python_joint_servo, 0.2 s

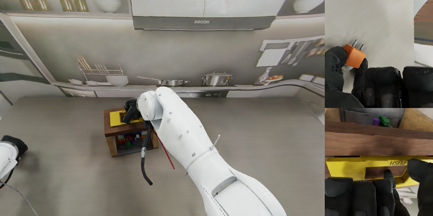R joints 136 100 -123 -54 -62 8 42, 579 128 167, -24 63 -74, -94 4 35, 28, tips -21 -130 178, -19 -171 178, -15 -132 119, 0 -126 108, 13 -127 98. L joints 69 -40 -58 -57 85 -1 -21, 480 589 15, -13 21 -97, 88 47 -2, 24, tips -10 139 188, -10 172 183, -9 142 118, 2 139 106, 16 129 87. Camera 96 -6 694, 72 1 -69, 3 -100 1
right.servo_j([2.372, 1.738, -2.148, -0.934, -1.091, 0.145, 0.740])
right.gripper.move(0.028)
right.move_thumb(-0.021, -0.130, 0.178)
right.move_index(-0.019, -0.171, 0.178)
right.move_middle(-0.015, -0.132, 0.119)
right.move_ring(0.000, -0.126, 0.108)
right.move_little(0.013, -0.127, 0.098)
left.servo_j([1.200, -0.698, -1.015, -0.988, 1.478, -0.016, -0.367])
left.gripper.move(0.024)
left.move_thumb(-0.010, 0.139, 0.188)
left.move_index(-0.010, 0.172, 0.183)
left.move_middle(-0.009, 0.142, 0.118)
left.move_ring(0.002, 0.139, 0.106)
left.move_little(0.016, 0.129, 0.087)

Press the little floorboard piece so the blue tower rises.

right.servo_j([2.373, 1.735, -2.148, -0.955, -1.091, 0.155, 0.772])
right.gripper.move(0.030)
right.move_index(-0.019, -0.170, 0.178)
left.gripper.move(0.016)
left.move_thumb(-0.010, 0.139, 0.187)
